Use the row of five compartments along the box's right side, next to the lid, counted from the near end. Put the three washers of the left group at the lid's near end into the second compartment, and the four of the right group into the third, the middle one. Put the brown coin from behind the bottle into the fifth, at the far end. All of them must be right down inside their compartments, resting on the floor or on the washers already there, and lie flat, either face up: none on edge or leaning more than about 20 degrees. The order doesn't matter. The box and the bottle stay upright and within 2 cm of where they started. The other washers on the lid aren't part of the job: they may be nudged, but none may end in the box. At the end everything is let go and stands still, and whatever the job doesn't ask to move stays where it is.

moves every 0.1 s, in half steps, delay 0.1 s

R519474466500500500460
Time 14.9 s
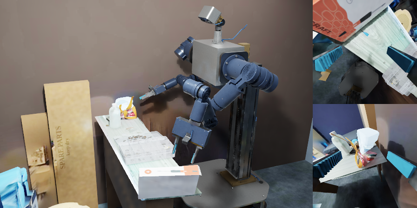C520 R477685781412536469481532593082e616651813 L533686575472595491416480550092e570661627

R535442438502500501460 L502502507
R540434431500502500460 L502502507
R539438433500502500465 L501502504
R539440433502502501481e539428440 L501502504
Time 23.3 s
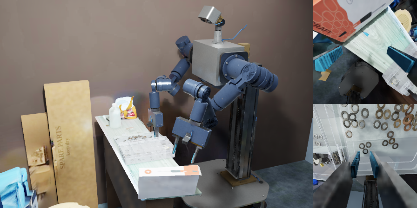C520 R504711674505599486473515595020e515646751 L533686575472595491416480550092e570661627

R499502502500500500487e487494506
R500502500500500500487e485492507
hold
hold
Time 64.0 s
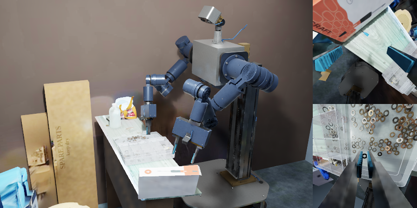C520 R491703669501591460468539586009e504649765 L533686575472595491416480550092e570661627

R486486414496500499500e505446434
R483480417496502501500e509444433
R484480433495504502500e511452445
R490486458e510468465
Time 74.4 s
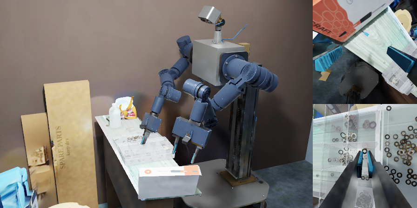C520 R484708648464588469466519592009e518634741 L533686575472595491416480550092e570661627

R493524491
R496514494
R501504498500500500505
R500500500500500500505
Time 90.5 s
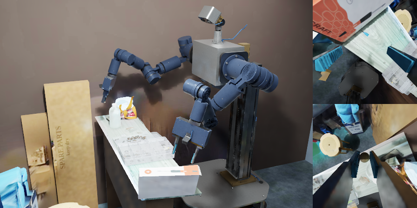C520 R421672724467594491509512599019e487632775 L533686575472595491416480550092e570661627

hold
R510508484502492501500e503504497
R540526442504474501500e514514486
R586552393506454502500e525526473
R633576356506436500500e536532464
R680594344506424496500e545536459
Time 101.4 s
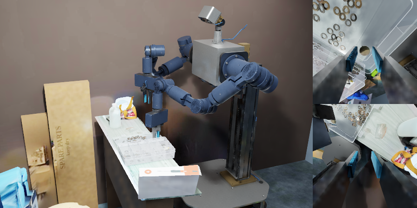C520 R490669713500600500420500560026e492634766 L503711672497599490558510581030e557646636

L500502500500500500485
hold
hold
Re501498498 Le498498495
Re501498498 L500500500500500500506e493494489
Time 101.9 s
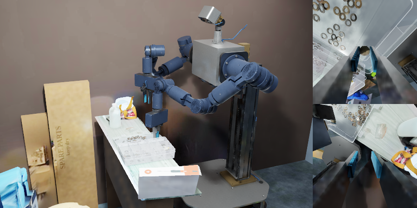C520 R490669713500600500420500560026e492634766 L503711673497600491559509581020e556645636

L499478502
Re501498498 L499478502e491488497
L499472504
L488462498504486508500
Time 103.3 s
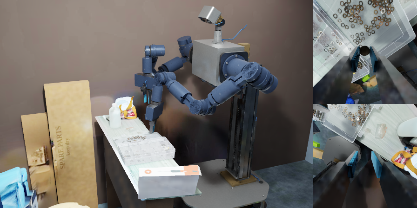C520 R490669713500600500420500560026e492634766 L496699668486599494533510594020e555646630

L399514432510444525500e493500468
L373512403512434532500e492500457
L372506390513434534500e492496457
L394496398510446531500e495498462
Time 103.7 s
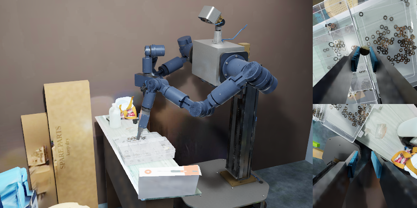C520 R490669713500600500420500560026e492634766 L470701649467594492484503599020e554646623

L435494432506468519500e496498475
L477498475504488508500e500498489
L497500497
hold
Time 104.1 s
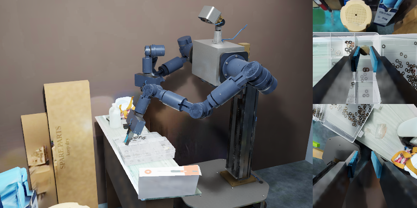C520 R490669713500600500420500560026e492634766 L462700639461591489469498595020e554646619

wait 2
L496504505
L493510508499502504500
L490518503
L490524498
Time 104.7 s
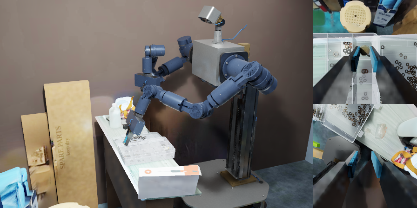C520 R490669713500600500420500560026e492634766 L461702640459590489470498595020e553645619

L488524498e490486488
L488524498e490484488
L489522496
L489524496
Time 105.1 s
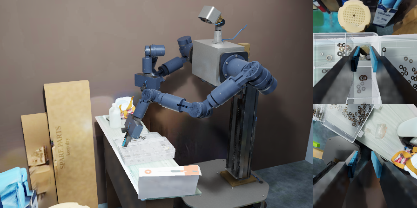C520 R490669713500600500420500560026e492634766 L458708640459590488470499595020e552644619

L488524498
L488524498
L494512500500500500514
L497500501500500500505
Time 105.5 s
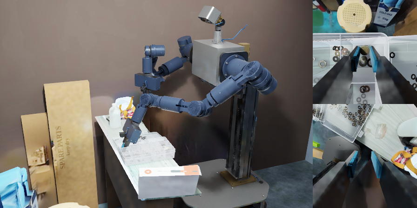C520 R490669713500600500420500560026e492634766 L456713639459590488470499595028e552643619

L500500500500500500495
hold
hold
hold
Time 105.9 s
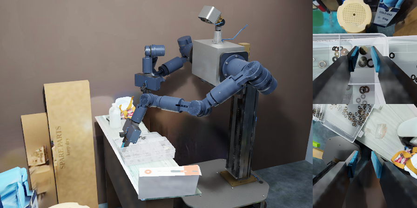C520 R490669713500600500420500560026e492634766 L456712639459590488470499595025e552643619

hold
L504492501
L506486502
L508480501
L512474502
L516470504
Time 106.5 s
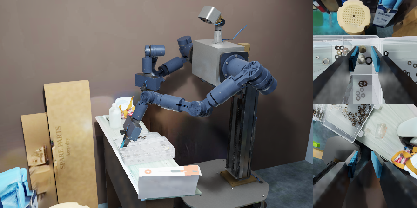C520 R490669713500600500420500560026e492634766 L458707640458590489470498595025e552643618

L516468504
L516466504e499500485
L518466504e498500487
L522460499500500500520
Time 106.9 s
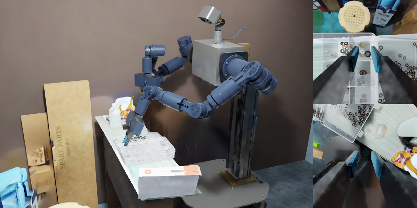C520 R490669713500600500420500560026e492634766 L461700641459590489470498595025e553644616

L528452499500500500520
L530452500
L528452499
L515474499
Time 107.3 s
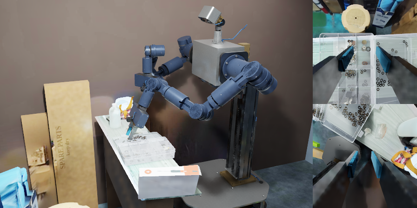C520 R490669713500600500420500560026e492634766 L467689641458590489470498595046e553645615

L504496499
hold
hold
hold
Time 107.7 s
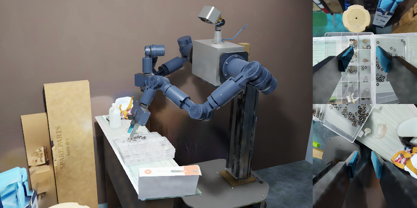C520 R490669713500600500420500560026e492634766 L468688641458590489470498595046e553645614

hold
hold
hold
hold
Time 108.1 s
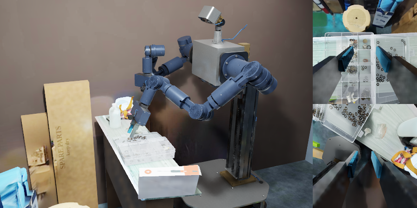C520 R490669713500600500420500560026e492634766 L468688641458590489470498595046e553645614

hold
hold
hold
hold
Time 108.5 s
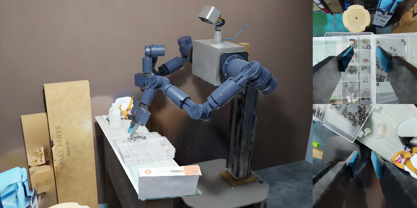C520 R490669713500600500420500560026e492634766 L468689641458590489470498595046e553645614

hold
hold
hold
hold
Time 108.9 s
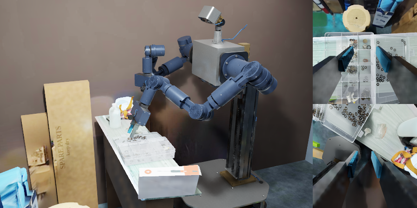C520 R490669713500600500420500560026e492634766 L468689641458590489470498595046e553645614

done
